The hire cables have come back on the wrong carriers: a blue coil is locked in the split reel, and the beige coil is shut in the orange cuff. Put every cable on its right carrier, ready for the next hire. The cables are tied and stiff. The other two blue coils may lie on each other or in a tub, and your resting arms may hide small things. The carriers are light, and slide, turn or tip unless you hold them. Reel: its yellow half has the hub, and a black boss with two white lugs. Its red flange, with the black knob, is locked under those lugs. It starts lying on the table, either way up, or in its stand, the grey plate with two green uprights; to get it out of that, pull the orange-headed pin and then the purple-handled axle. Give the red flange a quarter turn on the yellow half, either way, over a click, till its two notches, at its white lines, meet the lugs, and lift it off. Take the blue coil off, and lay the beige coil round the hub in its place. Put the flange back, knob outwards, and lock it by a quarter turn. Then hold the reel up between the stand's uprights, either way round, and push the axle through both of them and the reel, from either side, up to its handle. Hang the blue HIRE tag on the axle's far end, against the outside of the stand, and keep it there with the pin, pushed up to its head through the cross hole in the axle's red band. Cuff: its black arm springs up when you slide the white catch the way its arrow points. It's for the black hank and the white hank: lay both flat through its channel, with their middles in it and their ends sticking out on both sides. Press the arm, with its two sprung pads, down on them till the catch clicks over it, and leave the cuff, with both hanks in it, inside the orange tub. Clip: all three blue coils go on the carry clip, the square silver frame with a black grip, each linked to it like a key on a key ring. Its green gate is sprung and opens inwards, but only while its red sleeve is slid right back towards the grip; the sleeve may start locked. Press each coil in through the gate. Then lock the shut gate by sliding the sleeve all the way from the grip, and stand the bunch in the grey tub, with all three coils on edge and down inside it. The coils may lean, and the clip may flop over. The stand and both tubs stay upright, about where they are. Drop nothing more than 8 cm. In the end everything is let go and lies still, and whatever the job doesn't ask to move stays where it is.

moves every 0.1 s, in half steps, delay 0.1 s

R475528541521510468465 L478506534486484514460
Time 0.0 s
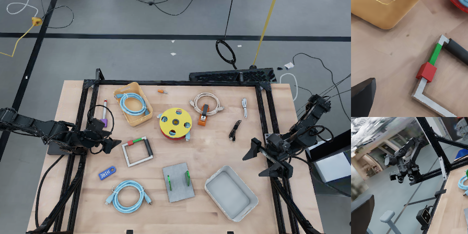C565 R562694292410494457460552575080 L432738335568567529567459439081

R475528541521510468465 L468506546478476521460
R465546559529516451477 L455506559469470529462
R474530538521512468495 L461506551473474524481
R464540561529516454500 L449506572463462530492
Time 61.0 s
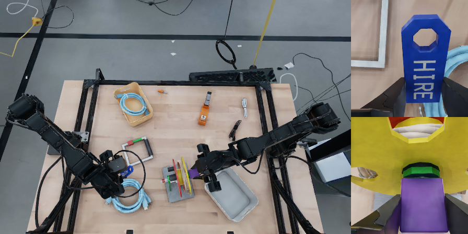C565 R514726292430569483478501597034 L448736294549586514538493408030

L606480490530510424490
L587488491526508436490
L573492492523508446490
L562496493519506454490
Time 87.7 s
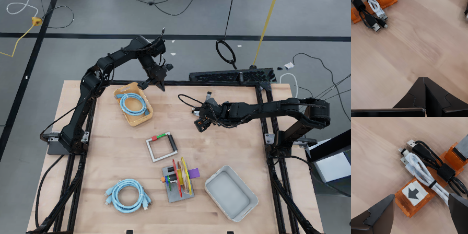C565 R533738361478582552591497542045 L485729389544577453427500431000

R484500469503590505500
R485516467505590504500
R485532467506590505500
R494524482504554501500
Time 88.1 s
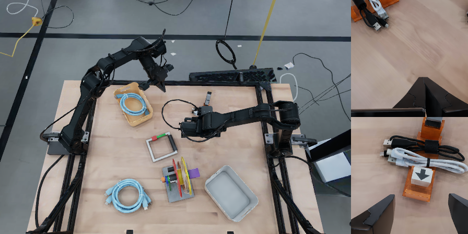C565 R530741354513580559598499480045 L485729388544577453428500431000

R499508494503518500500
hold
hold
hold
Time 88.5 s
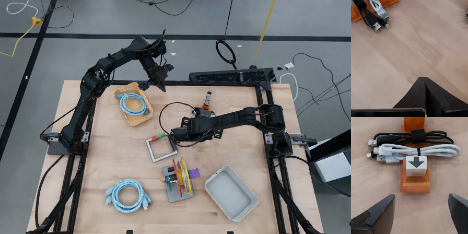C565 R530742354518579559596499473045 L485729388544577453428500431000

hold
R501532524
R504564547500500503500
R508566548
R506548533
R505524517500500500470
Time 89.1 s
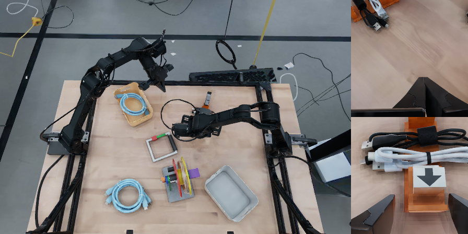C565 R530753362516579559596501472045 L485729388544577453427500431000

R501508506500500500470
R500500500500500500480
R501500498500500500487
R500500500500500500487
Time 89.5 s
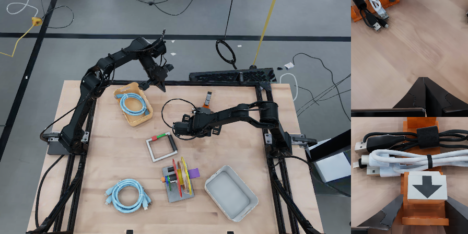C565 R531754362517579559596500472028 L485729388544577453427500431000

R500500500500500500487
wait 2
R494494498500494500490
R487486497500490500490
R469488493500476500490
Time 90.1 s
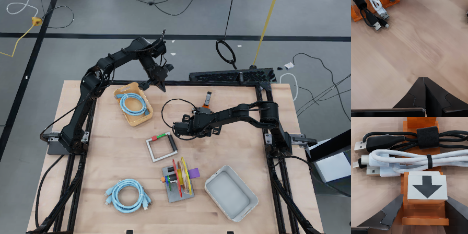C565 R530754362515579559597501474028 L485729388544577453427500431000

R453494491502464501490
R442498486502452501490
R436498484502448501490
R433498484501444498490
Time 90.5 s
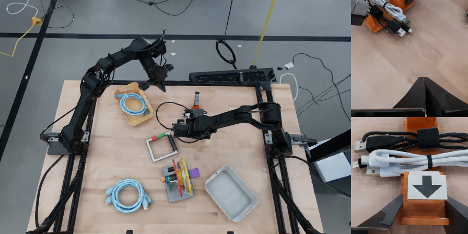C565 R521753360499579561600501500028 L485729388544577453427500431000

R433498482501444498490
R439500484502450501490
R444502486502454501490
R463506491500468500490
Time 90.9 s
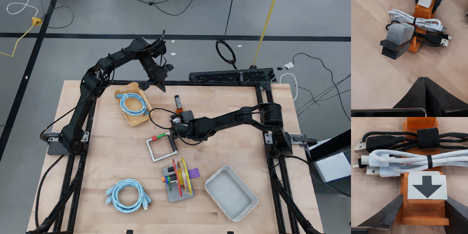C565 R508753357476579556593502536028 L485729388544577453427500431000

R479512494501482498490
R494510498
R498504499
hold
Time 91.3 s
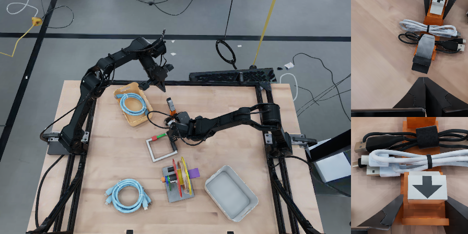C565 R504754356470579553588502547028 L485729388544577453427500431000

hold
L505532497493494505500
L509560495490486510500
L512580492490486510500
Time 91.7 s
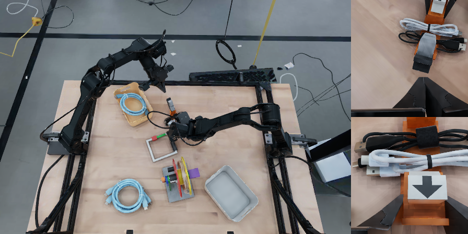C565 R504754356470579553588502547028 L486732388544577453429498430000

L515582491491490508500
L518532478496496505500
L520486462
L525462453
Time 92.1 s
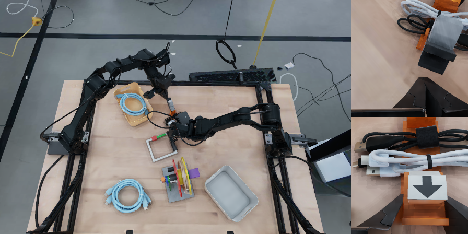C565 R504754356470579553588502547028 L489743385543577452434491426000

L523462452
L526476449
L528486443
L528506443
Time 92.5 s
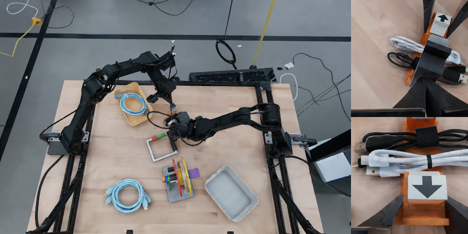C565 R504754356470579554588502547028 L494736375543577452434491426000

L530518444498500499500
L525530453
L521538458
L510532478
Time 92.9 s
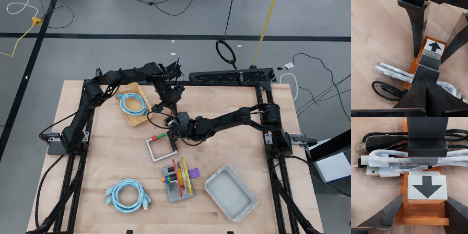C565 R504754356470579554588502547028 L499740365543576452434491426000

L503522493
L498518499
L497524500
L497520497
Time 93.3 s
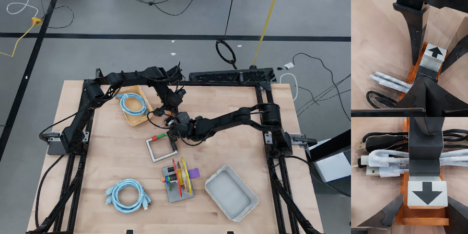C565 R504754356470579554588502547028 L501742363545575452434492426000

L498514499
L497510500
L497510500
L496512499
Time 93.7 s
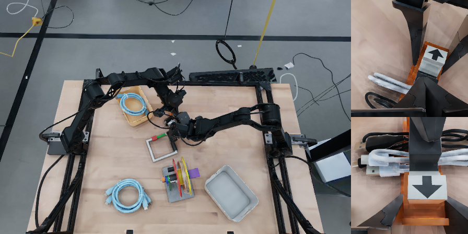C565 R504754356470579554588502547028 L501743362545575452433492426000

L497510500
L497510500
L497510500
L497512500
L497512500
L496510499
L496510499
L497510500
L497510500
L489486514503504500500
L481464526507510495500
L480448535511514493500
L479440532509516492500
R500500500500500500514 L489462517505510494500
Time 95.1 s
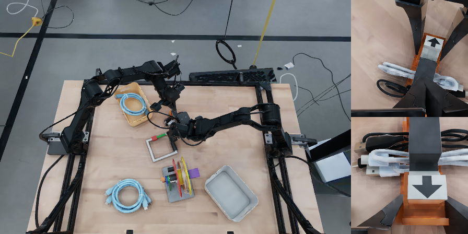C565 R504754356470579554588502547028 L498736368543577452428497430000

R500500500500500500514 L495488506
R500500500500500500512
hold
hold
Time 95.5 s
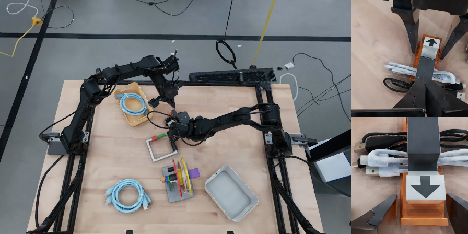C565 R504754356470579553588502547041 L497733369544576452426500433000

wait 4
R510466475497500500500
R522434451494500498500
R497438436473504489500
R474462440455510479500
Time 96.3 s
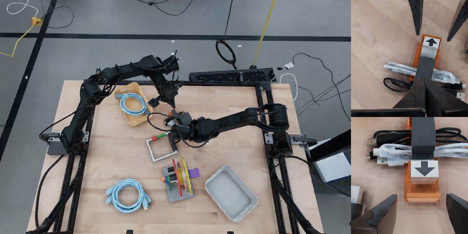C565 R505745349473583549589502546041 L496733369543576452426500433000

R457472442445512476500
R458478443445510476500
R459476449449510480500
R464480453455510482500
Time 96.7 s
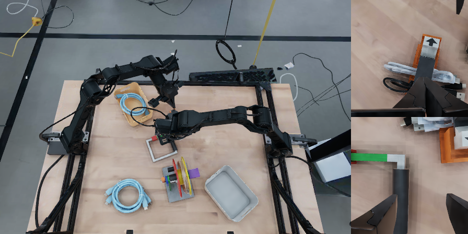C565 R497741339489597520592503538041 L496733369543576452426500433000

R481488472476506488500
R495496491491502495500
hold
hold
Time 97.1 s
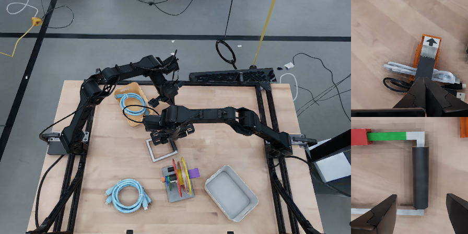C565 R494739334496600505594502534041 L496733369543576452426500433000

hold
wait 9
R502548501501498493500
R502596501503496484500
R502594501501498486500
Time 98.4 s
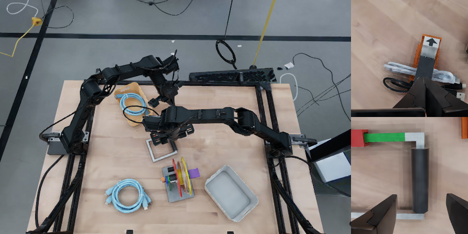C565 R494748334501600505594497535041 L496733369543576452426500433000

R499560502
R497524503500500500460
R500510503500500500460
R500500500500500500471
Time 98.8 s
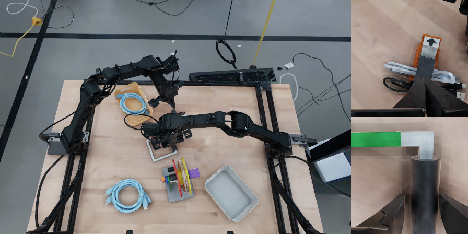C565 R494756335504600505593495535020 L496733369543576452426500433000

R501498498500500500481
R498498499500500500480
R500500500500500500480
hold
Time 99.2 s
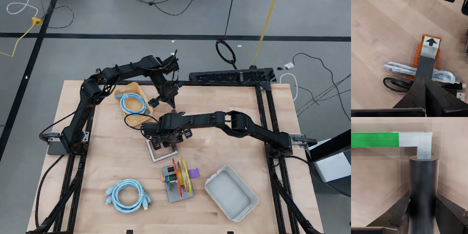C565 R494756335504600505593495535020 L496733369543576452426500433000

hold
R500456503505498504490
R502412504508494506490
R491392511532470511490
